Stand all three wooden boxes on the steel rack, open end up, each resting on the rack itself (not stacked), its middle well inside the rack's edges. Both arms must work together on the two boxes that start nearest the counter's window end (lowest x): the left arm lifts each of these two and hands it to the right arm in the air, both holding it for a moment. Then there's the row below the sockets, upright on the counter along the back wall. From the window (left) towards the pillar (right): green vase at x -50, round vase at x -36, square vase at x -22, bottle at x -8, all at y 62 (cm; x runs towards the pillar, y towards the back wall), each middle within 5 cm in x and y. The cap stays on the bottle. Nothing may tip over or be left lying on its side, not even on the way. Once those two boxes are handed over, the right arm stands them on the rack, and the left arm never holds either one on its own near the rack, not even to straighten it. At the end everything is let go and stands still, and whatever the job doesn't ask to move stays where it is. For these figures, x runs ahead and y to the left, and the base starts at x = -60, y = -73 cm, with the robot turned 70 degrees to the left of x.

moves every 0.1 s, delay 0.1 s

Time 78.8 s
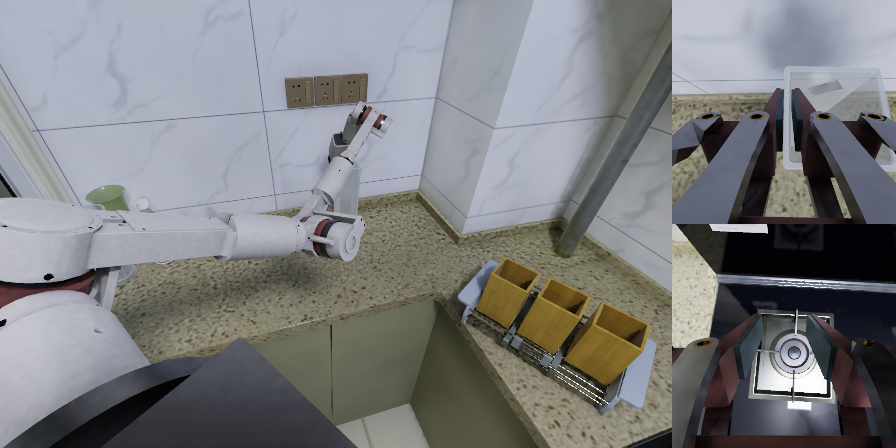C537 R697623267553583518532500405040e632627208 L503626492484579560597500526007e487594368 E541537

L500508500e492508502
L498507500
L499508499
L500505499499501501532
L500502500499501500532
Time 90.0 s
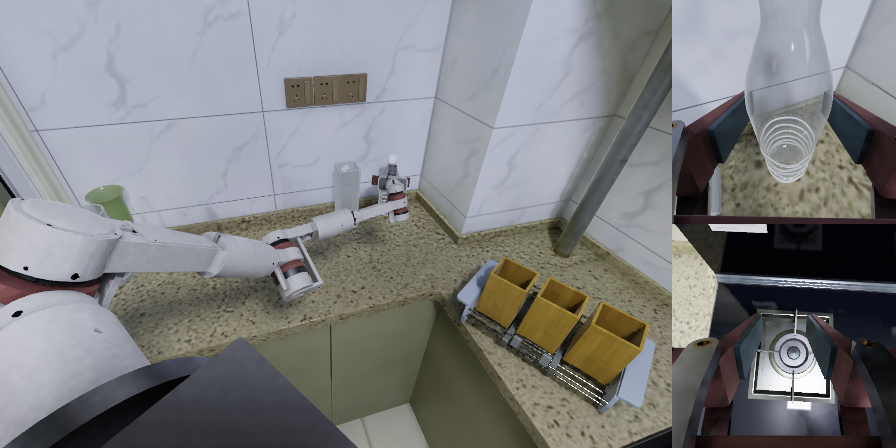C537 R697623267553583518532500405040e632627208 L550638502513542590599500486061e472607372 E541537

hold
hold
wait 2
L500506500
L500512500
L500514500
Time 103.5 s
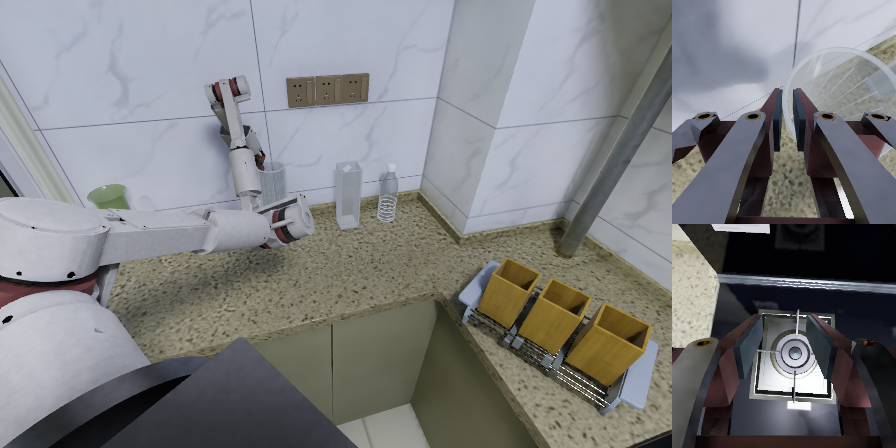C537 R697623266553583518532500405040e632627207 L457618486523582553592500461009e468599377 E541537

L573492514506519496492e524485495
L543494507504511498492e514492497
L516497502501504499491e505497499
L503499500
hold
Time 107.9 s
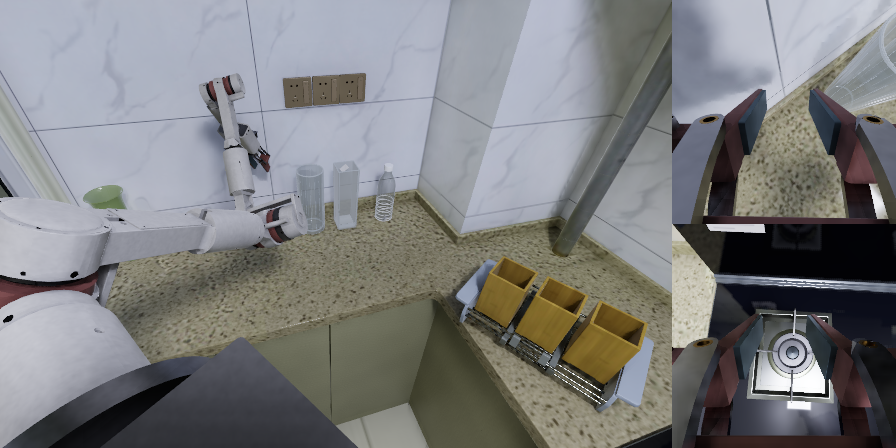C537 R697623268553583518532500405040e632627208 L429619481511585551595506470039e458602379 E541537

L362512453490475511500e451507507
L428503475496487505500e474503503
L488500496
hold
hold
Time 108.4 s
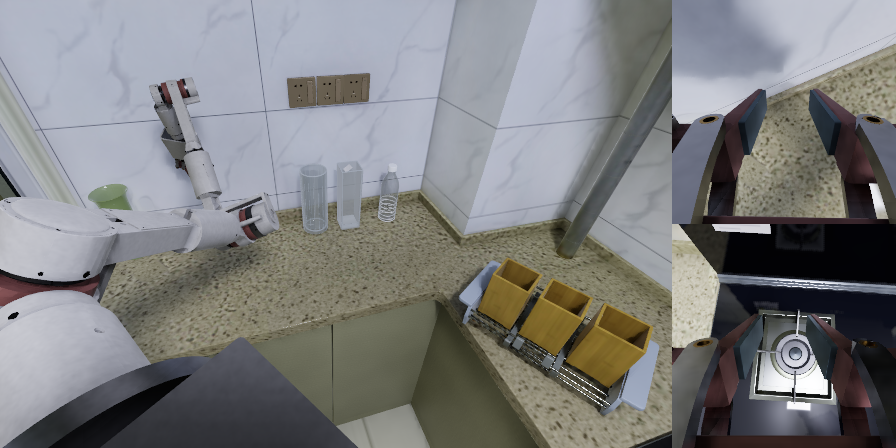C537 R698623266553583518532500405040e632627207 L397622470493589545599513489039e442603382 E541537

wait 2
L446492489501490504500e482499503
L351473458504470512500e449496506
L389479465503477509500e461497504
L424481468502484507500e472497502
L452488479501490505500e483498501
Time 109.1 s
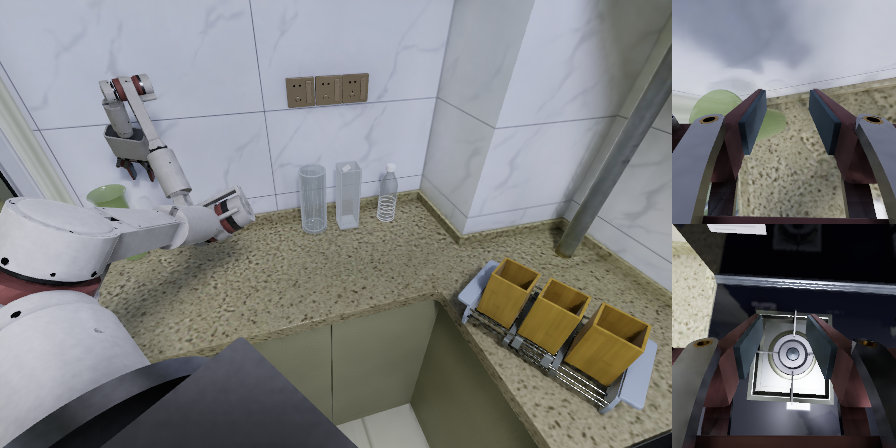C537 R698623267553583518532500405040e632627207 L353614457468585542595525520039e431602383 E541537

L486496493501497501500
hold
hold
hold
hold
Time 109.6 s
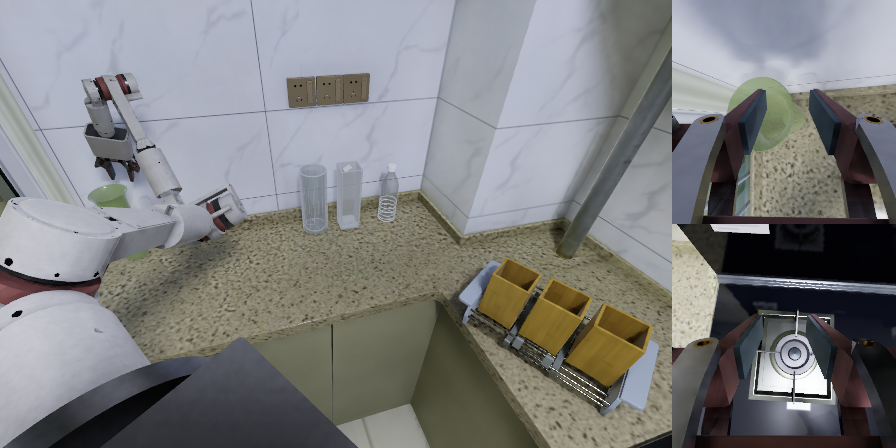C537 R698623266553583518532500405040e632627207 L347612455465584541593527524039e428603383 E541537

hold
L499506500
L498512500
L498514499
L498514499
L498514499
L497514499
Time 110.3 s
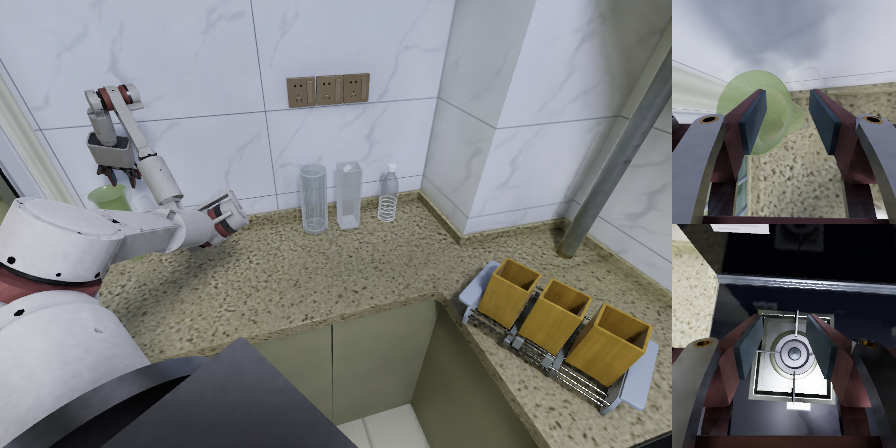C537 R698623266553583518532500405040e632627207 L346619454465584541593527524039e429606381 E541537

L498509500
L499509499
L498512499
L498514500
L497514500
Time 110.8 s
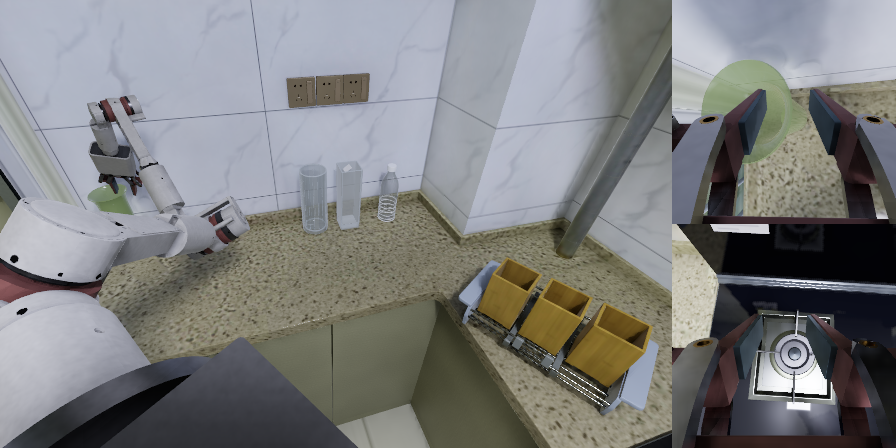C537 R698623266553583518532500405040e632627207 L345624454465584541593527524039e430609379 E541537

L498513499
L498512499
L498509499
L499504499499500500460
L500501500500500500460
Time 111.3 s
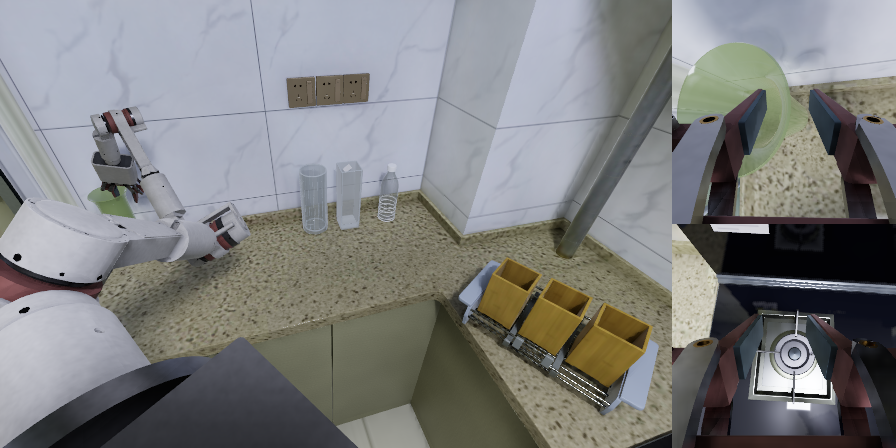C537 R698623266553583518532500405040e632627207 L344630454465584541593527524027e430611378 E541537

L500500500500500500473
L500500500500500500489
L500500500500500500489
L500500500500500500489
L500494500
L500488500
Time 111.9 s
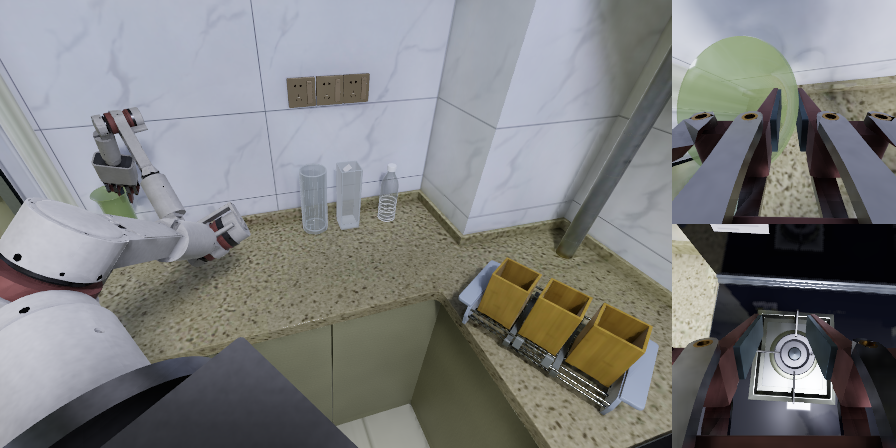C537 R698623266553583518532500405040e632627207 L345630454466585540593526524012e430610378 E541537

L500486501
L500486501
L499485500
L499485500
L499485500
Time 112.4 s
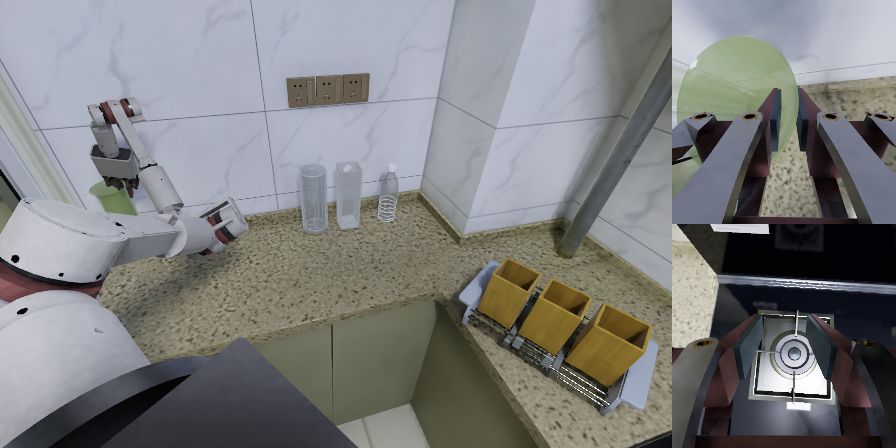C537 R698623266553583518532500405040e632627207 L346623454467585540594526523012e429608380 E541537

L499491501
L499497501
hold
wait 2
L512497503500502500490e504502499
L545491510500507501490e514509495
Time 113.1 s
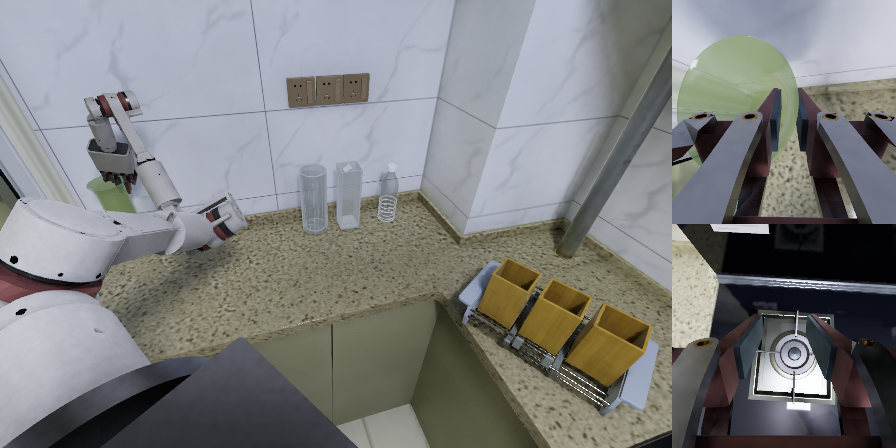C537 R698623266553583518532500405040e632627207 L350620455466585541594527521012e431608379 E541537

L581488514500513501490e524516491
L601489512500517500490e528518488
L596493506500516500490e527517488
L564497501500511500490e518511491
L525499500500504500490e507504497
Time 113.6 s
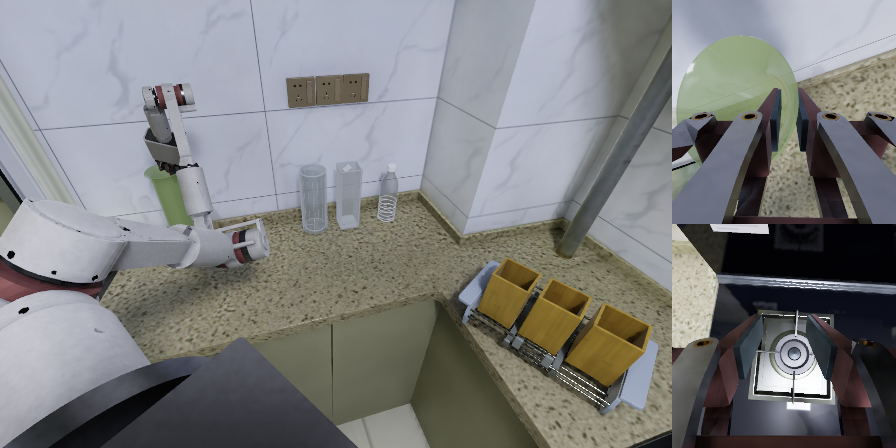C537 R698623265553583517531500405040e632627207 L392616459478585548597526498012e440614376 E541537

L504500500
hold
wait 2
L512499507501503500490e501501500
L545497521502512501490e502503498
L585498531502521501490e505505497
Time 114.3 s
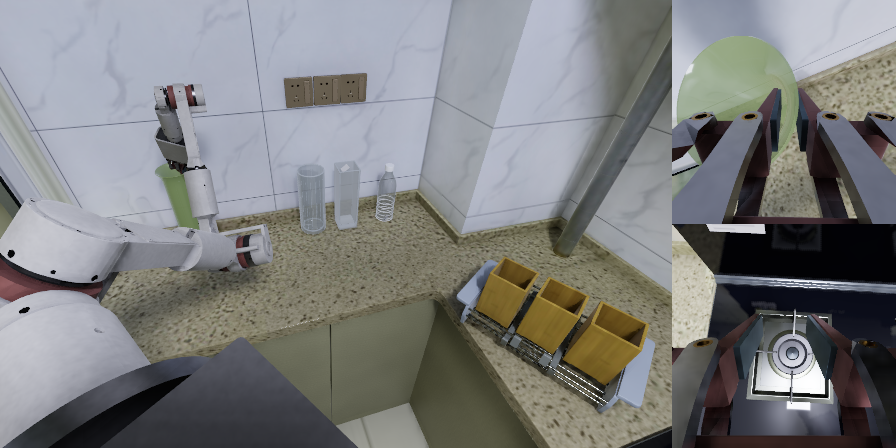C537 R698623267553583518532500405040e632627208 L399614462480584551596528492012e442615375 E541537

L612503529500526501490e507506496
L620510517499527500490e508506496
L605515503498524500490e507506495
L567513496498515500490e504504497
L524505498499506500490e502501499
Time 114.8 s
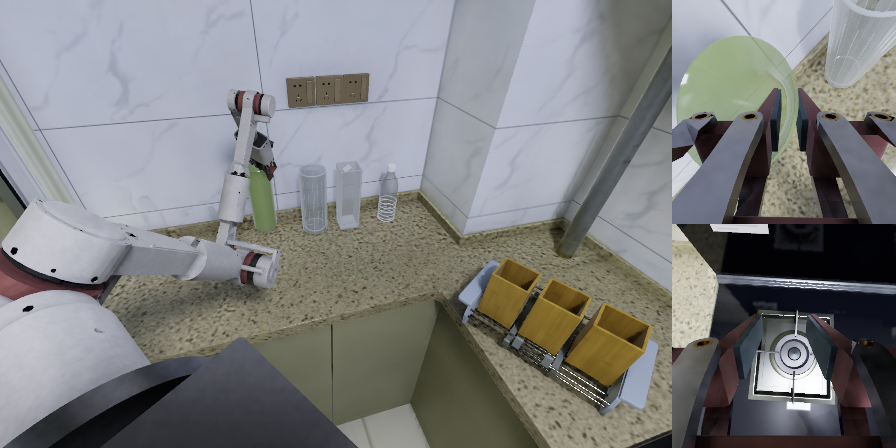C537 R698623265553583517531500405040e632627207 L456619469505585552583526451012e445618373 E541537

L503501500
hold
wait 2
L500506500
L500512500
L500514499
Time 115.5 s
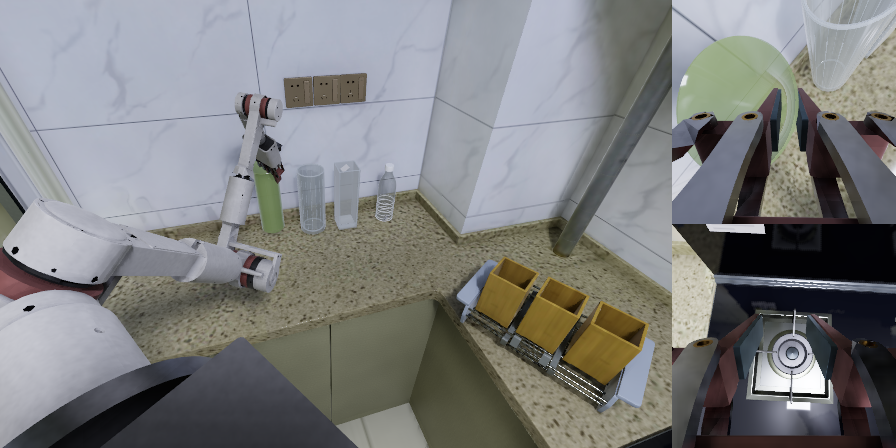C537 R698623266553583518532500405040e632627207 L455623469505585552583526450012e445620371 E541537

L500514500
L501515500
L500511499
L500509499
L500508500
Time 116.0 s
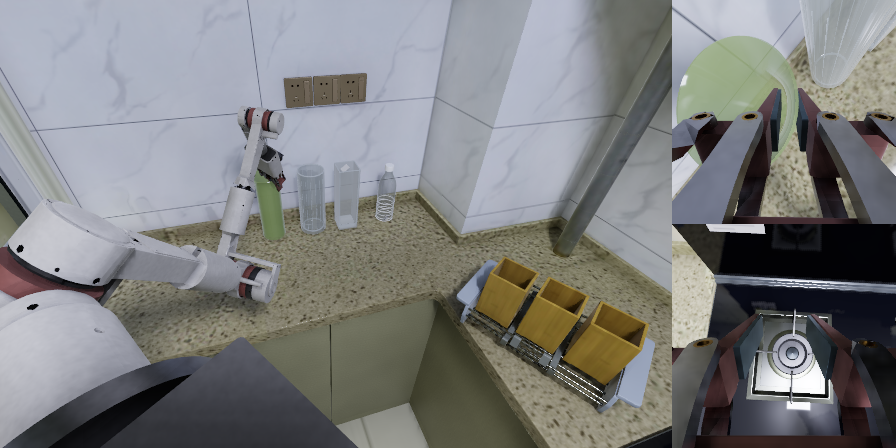C537 R698623266553583518532500405040e632627207 L456629469505585552583526450012e444623368 E541537

L500508500
L500507500
L500504500500500500532
L500501500500499500532
L500500499500499500526
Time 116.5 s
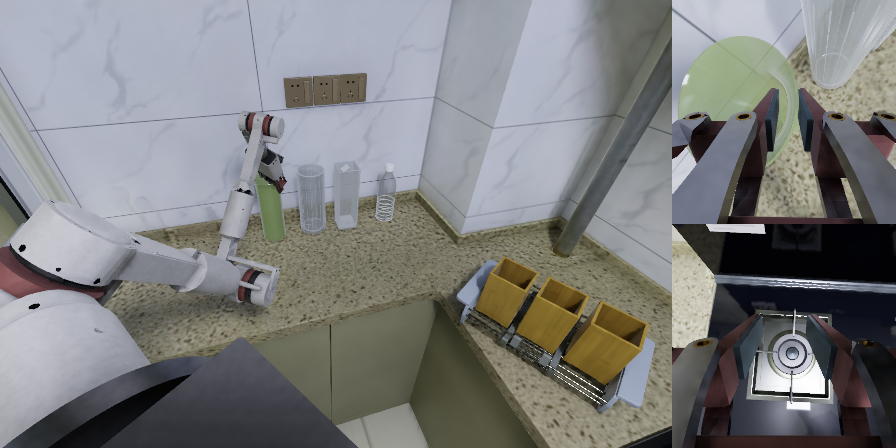C537 R698623266553583518532500405040e632627207 L455629470505584553583526451038e444624367 E541537

L500501499500500500508
hold
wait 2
L501494499
L502489499
L503487499
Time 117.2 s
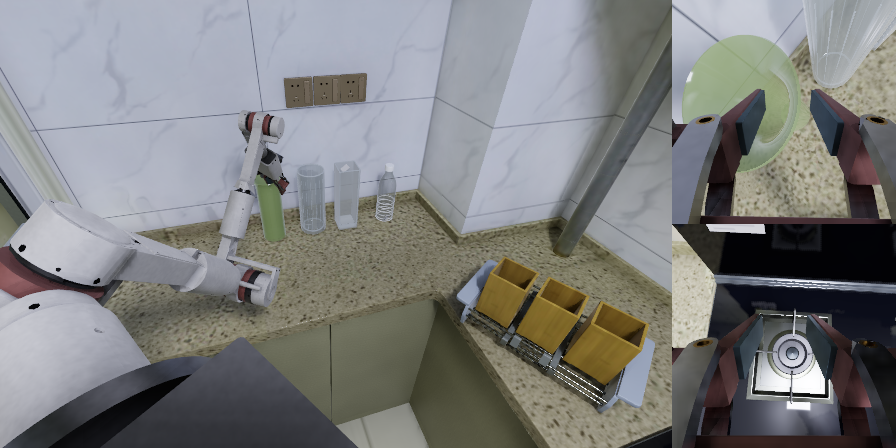C537 R698623266553583518532500405040e632627207 L456627469505585553583526450042e444623368 E541537

L503486499
L503486499
L502486499
L502486499
L502487500
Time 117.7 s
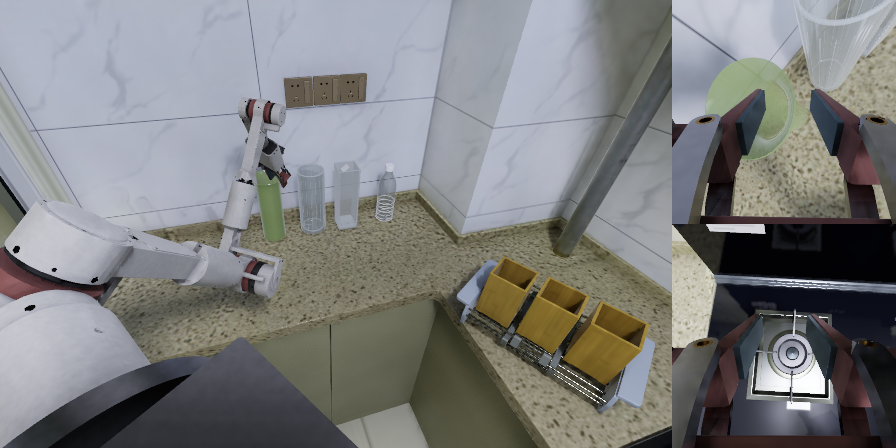C537 R698623266553583518532500405040e632627207 L457620468505585553582526450042e446619371 E541537

L503487500
L503487499
L502486499
L502486499
L503486499
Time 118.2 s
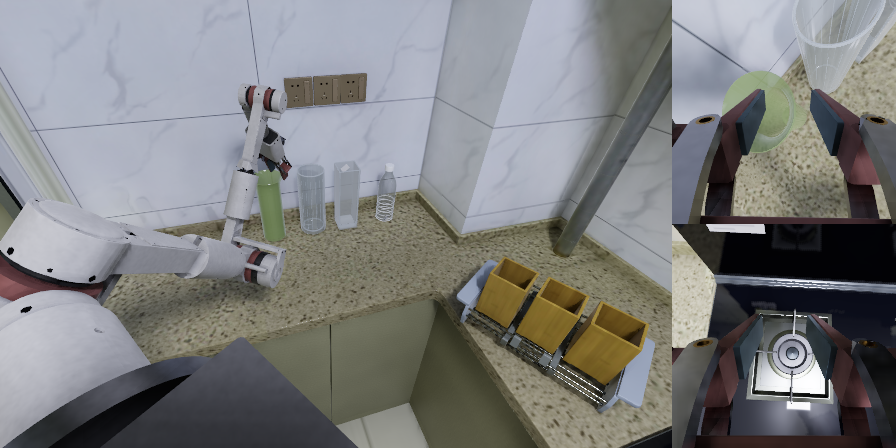C537 R698623266553583518532500405040e632627207 L459613468505585553582526450042e448615375 E541537

L503486499
L502486499
L502488499
L501494500
hold
